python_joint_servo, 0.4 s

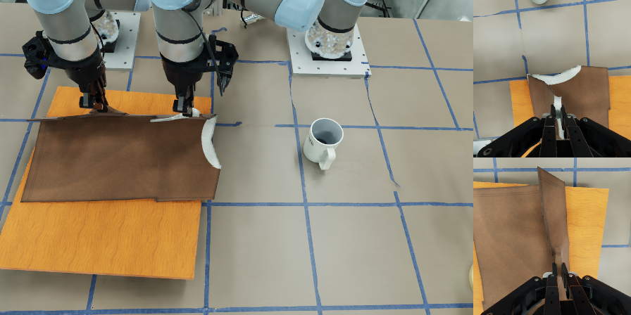R joints 88 -100 128 -119 -90 88, 375 -248 156, 0 -1 -100, -100 0 0, 11. L joints -123 -105 -95 -69 90 -116, 414 -51 200, 0 0 -100, 99 -11 0, 11. Camera 869 5 799, -49 7 -87, 2 100 7
right.servo_j([1.544, -1.753, 2.238, -2.074, -1.571, 1.540])
right.gripper.move(0.011)
left.servo_j([-2.149, -1.834, -1.660, -1.212, 1.578, -2.032])
left.gripper.move(0.011)

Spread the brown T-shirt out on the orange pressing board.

right.servo_j([1.544, -1.701, 2.242, -2.132, -1.571, 1.541])
right.gripper.move(0.000)
left.servo_j([-2.110, -1.872, -1.693, -1.121, 1.528, -1.967])
left.gripper.move(0.000)
